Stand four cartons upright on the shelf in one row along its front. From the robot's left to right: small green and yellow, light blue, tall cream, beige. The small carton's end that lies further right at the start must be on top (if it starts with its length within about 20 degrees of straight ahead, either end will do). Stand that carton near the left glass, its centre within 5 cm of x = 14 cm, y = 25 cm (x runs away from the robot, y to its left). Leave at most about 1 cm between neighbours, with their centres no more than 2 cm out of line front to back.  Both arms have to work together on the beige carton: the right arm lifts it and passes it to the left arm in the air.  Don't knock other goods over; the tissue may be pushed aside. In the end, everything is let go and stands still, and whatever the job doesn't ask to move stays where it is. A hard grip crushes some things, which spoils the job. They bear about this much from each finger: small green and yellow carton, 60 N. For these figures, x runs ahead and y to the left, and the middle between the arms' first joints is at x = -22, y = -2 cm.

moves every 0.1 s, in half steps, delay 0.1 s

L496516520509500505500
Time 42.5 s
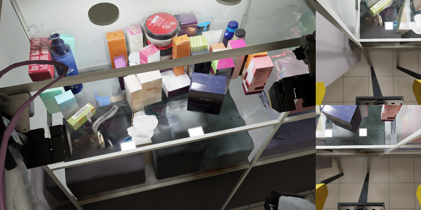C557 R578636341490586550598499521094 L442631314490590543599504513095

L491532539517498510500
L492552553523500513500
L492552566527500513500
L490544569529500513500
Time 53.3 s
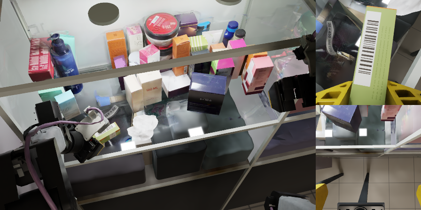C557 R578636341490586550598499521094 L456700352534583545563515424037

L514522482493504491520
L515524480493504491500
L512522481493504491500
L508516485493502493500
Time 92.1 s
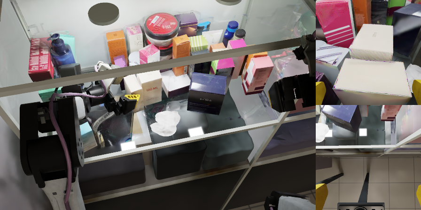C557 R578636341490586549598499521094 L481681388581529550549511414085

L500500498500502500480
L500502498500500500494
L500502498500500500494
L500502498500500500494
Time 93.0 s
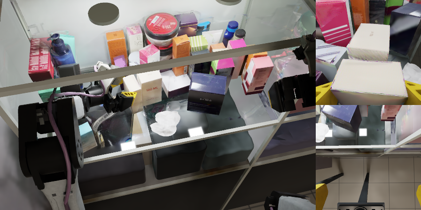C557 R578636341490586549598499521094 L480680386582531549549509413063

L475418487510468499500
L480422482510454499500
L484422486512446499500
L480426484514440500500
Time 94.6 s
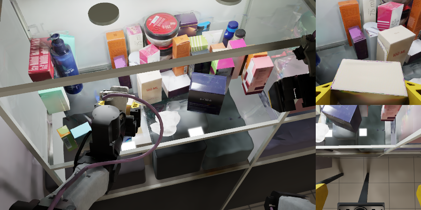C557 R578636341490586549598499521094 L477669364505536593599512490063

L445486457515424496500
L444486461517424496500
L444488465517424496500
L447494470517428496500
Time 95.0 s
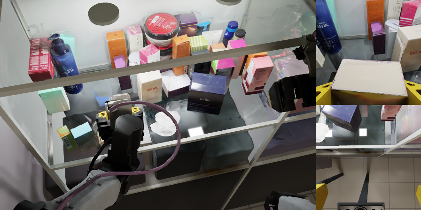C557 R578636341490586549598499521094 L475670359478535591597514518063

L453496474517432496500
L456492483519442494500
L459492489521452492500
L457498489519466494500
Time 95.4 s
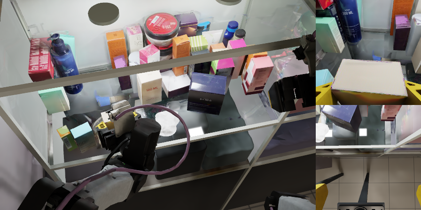C557 R578636341490586549598499521094 L472675356456534583590515541063

L461498491517476496500
L463496492516484498500
L465496492514488498500
L465496492512488497500
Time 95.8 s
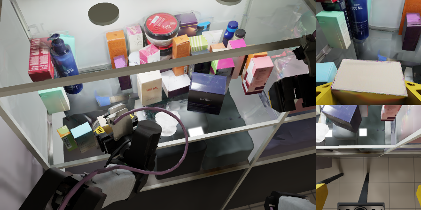C557 R578636341490586549598499521094 L470679355451534580587514547063

L470494496512492499500
L478492497510494499500
L482496496510494499500
L484498496510494499500
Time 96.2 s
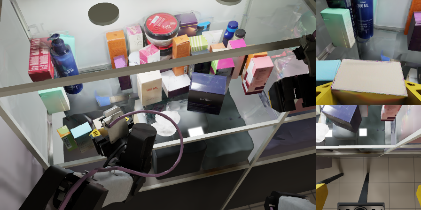C557 R578636341490586549598499521094 L467680354449533580586513549063

L484498496510494499500
L485498494508494499500
L483498492506494499500
L483496492504494500500
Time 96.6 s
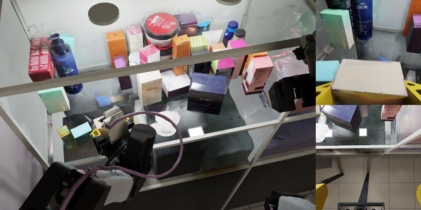C557 R578636341490586549598499521094 L467680355450531581586511549062

L483496492504494500500
L483498492504494500500
L485498492504494500500
L489498493
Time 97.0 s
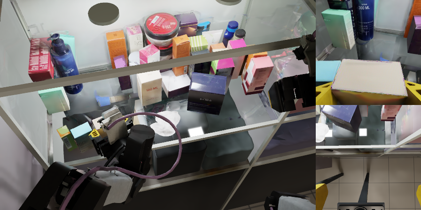C557 R578636341490586549598499521094 L466680355449530581586510550062

L493498495
L495498495
L495498495
L496498498
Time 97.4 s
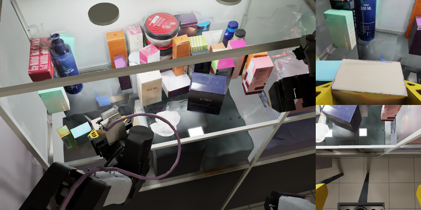C557 R578636341490586549598499521094 L465680354448530580585510551062

hold
hold
hold
hold
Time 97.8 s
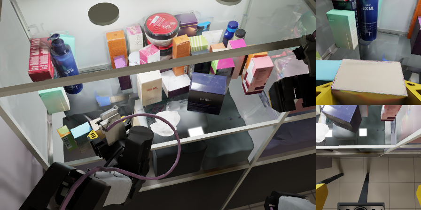C557 R578636341490586549598499521094 L465680354447529580585511552062

hold
hold
L502498502500500498524
L502498500500500500524
L502498502500500500515
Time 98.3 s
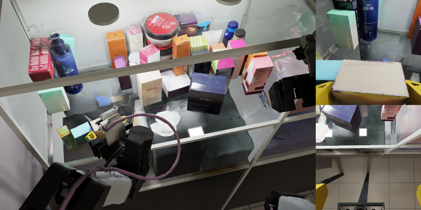C557 R578636341490586549598499521094 L465680354447529579584511553085

hold
L504500502
L504500502
R490508515512506501500 L507496491
R480516530524512503500 L511494477498498498500
R461530540532514506500 L518486470500500500500
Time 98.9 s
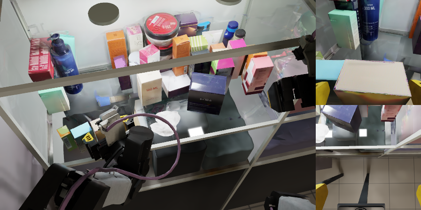C557 R577637341490586551598499520094 L465680353446530579584512553085

R452530549539518509500 L526484465498502500500
R462518550537518510500 L520492470
R459514554537518512500 L517492478495510505500
R453510555539518513500 L518486488495520509500
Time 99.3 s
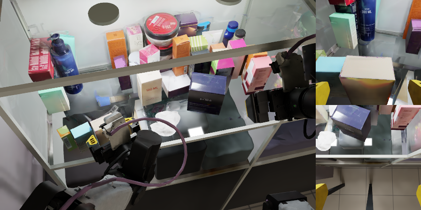C557 R568645344487579561598500521094 L469676349448529581585510551085

R437522553539512513500 L523480493497530512500
R459508543531514512500 L523492495495528509500
R462502546531514512500 L520494498493530511500
R456500549533512512500 L516494500493532511500
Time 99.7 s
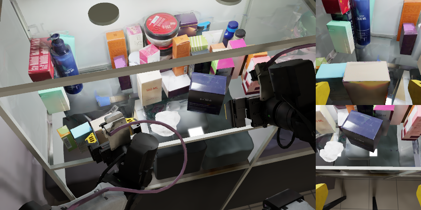C557 R558652348484571569598501521094 L470672348454527585589513544085

R436518547531506512500 L510488499494534513500
R447512540527506511500 L508492501495530511500
R448506546527508511500 L512496501495530511500
R444506550527506511500 L514500502493530511500
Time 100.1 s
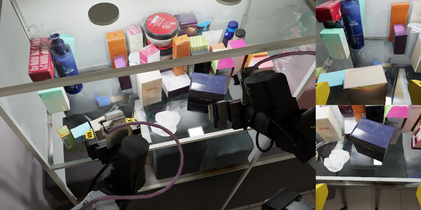C557 R549658352481565574597502523094 L470669347463526589593517533085

R432516550525502511500 L512498499493530511500
R444512544521504511500 L512502499493526509500
R442504548521504511500 L512504499493526509500
R438502551523504513500 L512506501493524509500
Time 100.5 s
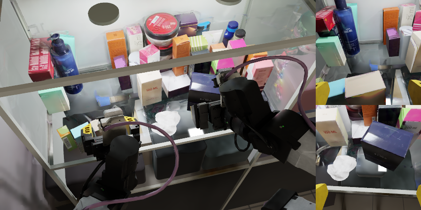C557 R539665357479561576597501526094 L470665347471525593595520524085

R427504554525502513500 L510502501493524509500
R440504543521502511500 L512502501495522507500
R440498547521502511500 L510502501495520505500
R435490553523502511500 L510502501497518506500
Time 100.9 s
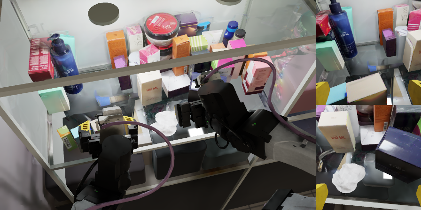C557 R530670363477557578596500528094 L470663348477525594596523517085

R425496558523500511500 L508500501497518506500
R438488547519500508500 L510500501500516504500
R438482549521500511500 L510502501498514504500
R433480553521500509500 L510504503498514504500
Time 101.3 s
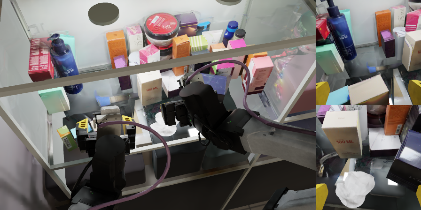C557 R521676369475555579595500530094 L469662348480525595596524514085

R423492557519498506500 L508504503498512504500
R440492543517498506500 L508502503500512502500
R449486540517500506500 L510500503500512502500
R453480539517500508500 L510500503500510502500
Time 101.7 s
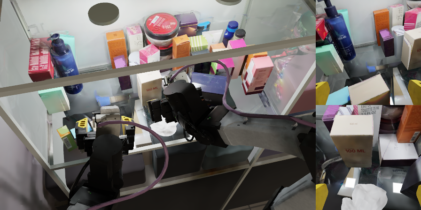C557 R512681375474553580595498532094 L469662348482526595596525511085

R449482540515500508500 L510502501500510502500
R456488535513500506500 L510502503500510502500
R462488530513500506500 L508502503500508502500
R471482523511500505500 L506502503500508502500
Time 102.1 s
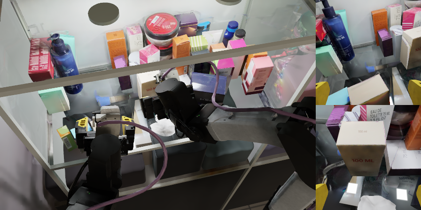C557 R506683379473551581594498533094 L469663348484526595596526509085

R475482521511502505500 L504500500
R475482521511502505500
R475486521509502505500
R475488521510502503500
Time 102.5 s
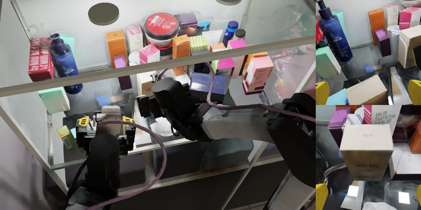C557 R504684381472550582594498533094 L470663348487526596596527506085

R477488521510502503500
R478486519510502503500 L498502500
R484484514510502503500
R486480512510502503500
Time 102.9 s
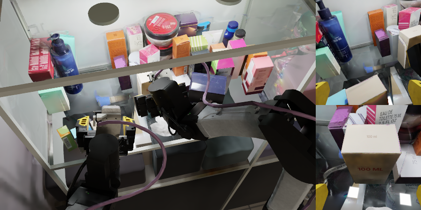C557 R502685383472550582594498533094 L470663348487526596596527506085

R489480511509502505500
R489480511509502505500
R489480511508502503500
R491484509508502503500
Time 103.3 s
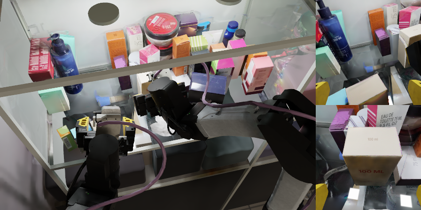C557 R501684383472549583594498533094 L469663348487526596596527506085

R493490505
R500496502
hold
R502504498
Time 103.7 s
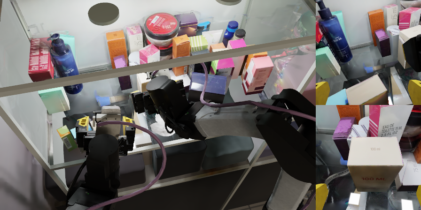C557 R500682384472546584595499533094 L469663348487526596596527506085

R502504498
R502504498
R502506498
R502504498
R502504498
R502506498
R502504498
R502504498
R502504498
R502504498
R500504498
R500504498
R502504498
R502504498
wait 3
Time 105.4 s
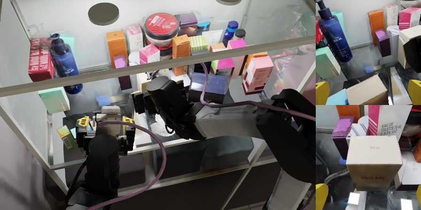C557 R500682384472546584595498532094 L469663348487526596596527506085

hold
R495504524
R493508545502500504500
R487514561
R484506569505500507500
R479492556507500507500
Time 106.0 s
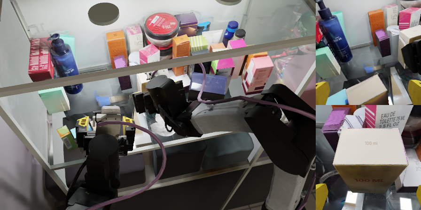C557 R501688389473549583595497532094 L469663348487526596596527506085

R477484544507498507500
R482480530507498507500
R487480527505498507500
R491480521505500507500
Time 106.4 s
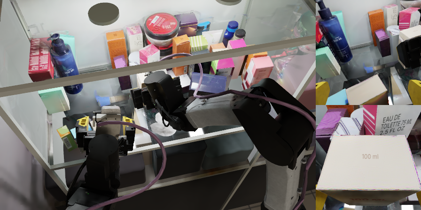C557 R499690393473548583595497532094 L469663348487526596596527506085

R491480521505500507500
R490480517505500507464
R490480517505500507464
R492478517505500505481
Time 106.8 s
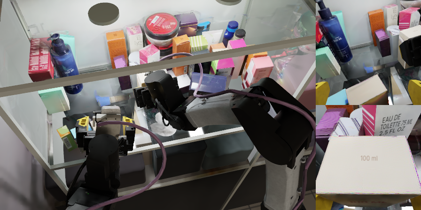C557 R499690394473549583595498533071 L469663348487526596596527506085

R494478517505502505495
R494478515505502505495
R495480511505500505495
R499466494504500502505 L518504500499516506500
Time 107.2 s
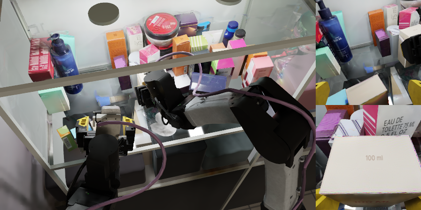C557 R498690395473548583595498533064 L469663348487526596596527506085

R501454476502500500500 L538508499501532510500
R495426473504498502500 L544508505500546514500
R491398475507496505500 L541502513502554516500
R488388478517482508500 L536490518504558519509
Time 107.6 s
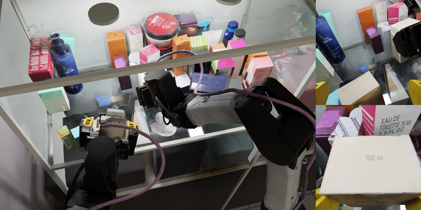C557 R500689393473551582594496533064 L472665348498528596595531493085

R486384482527466511500 L544484519506562521509
R491398475531454510500 L552478516508562519505
R496416467533448508500 L556470519510560517500
R499430462533446508500 L556470519510556515500
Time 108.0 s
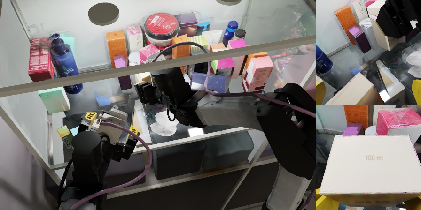C557 R499679390461546580588495547064 L474669350518533593588537470093

R493430455535442508500 L552474516511552513500
R492428449537438510500 L551480514509550513500
R490424446539436513500 L547484514507548513500
R492426445541436513500 L546484516507546513500
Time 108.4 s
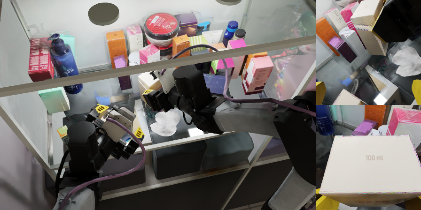C557 R502678385443543571574489566064 L480670352537535586576542451093

R493430441541436513500 L545488513505546513500
R494438435541434513500 L543494511503546512500
R496444431539432513500 L541496509501546512500
R498448431539432511500 L539498507501546512500
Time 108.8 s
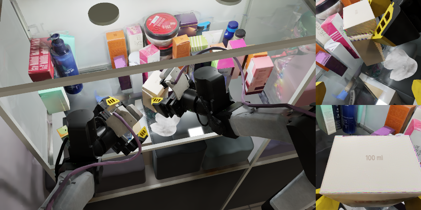C557 R504677379426536557555483582064 L485670355551537578562547437093

R498452429539432511500 L540498505499546512500
R498462429535434508500 L536500504499544512500
R500474430531436508500 L534502502497542510500
R497476439523450507500 L527502497497532508500
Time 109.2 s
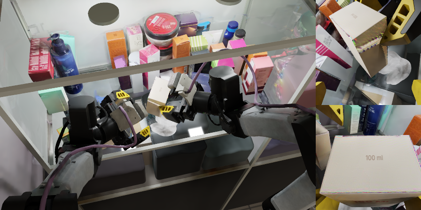C557 R506676374413531539532474591064 L489671357563541566545551426093

R499482443521450507500 L525502495497534508500
R500488448520446504500 L525500497497536508500
R504490448520444504500 L525498497495540507500
R502492452518446504500 L521500490495538507500
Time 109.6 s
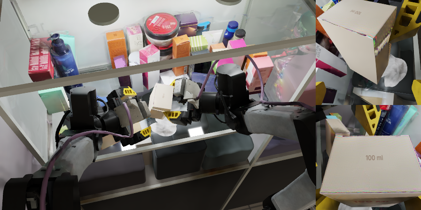C557 R507675370407527524514466593064 L491671358569545556531552421093

R500490450516448504500 L520504484493534505500
R495488455514454504500 L516500484494530503500
R494484463511462505500 L513494489496526504500
R494484469509468507500 L513486495498524502500
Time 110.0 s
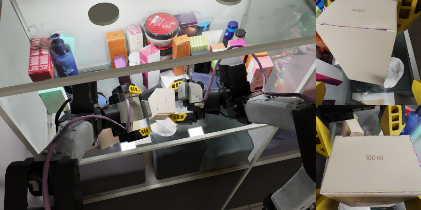C557 R507674368404527509496457590064 L493672359574549546516553417093

R493486471505472507500 L510484497500520500500
R495486473501478506500 L511488493496514498500
R495486471497482508500 L509492489495510495500
R497486471495484507500 L509494489495508495500
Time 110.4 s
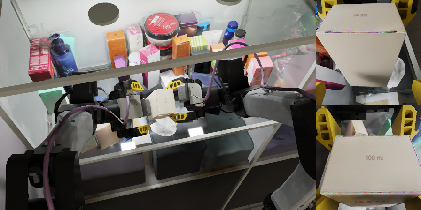C557 R506674368404528504490452587064 L493671360575551542509555417093

R497486471495486507500 L509492491495506493500
R497486473495486509500 L509490493495506493500
R497484477495488507500 L509490493495506493500
R498486482495490507500 L507492495496504496500
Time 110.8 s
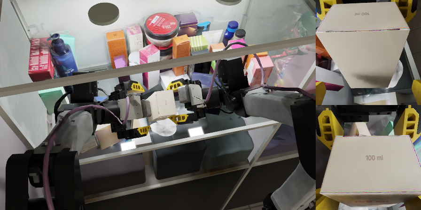C557 R506673366404527500487453587064 L493671359576551541508554417093

R497490488498494504500 L504494496
R499492494 L502498496
R500494498
R500494500
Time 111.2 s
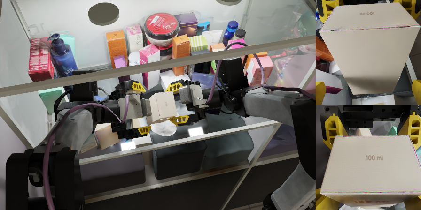C557 R505673364403525497485455588064 L494670358578550539508553416093

R500494500
R500496502
R500496502
R500496500
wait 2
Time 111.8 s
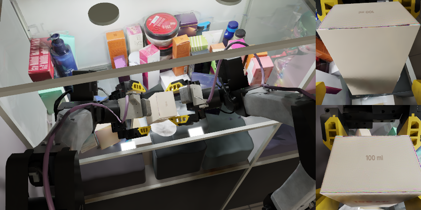C557 R505672364403525497485454588064 L494670358578550538508553415093

hold
hold
R500504502
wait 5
L514496504500496502500
L524492503500494504500
L528490503498490504500
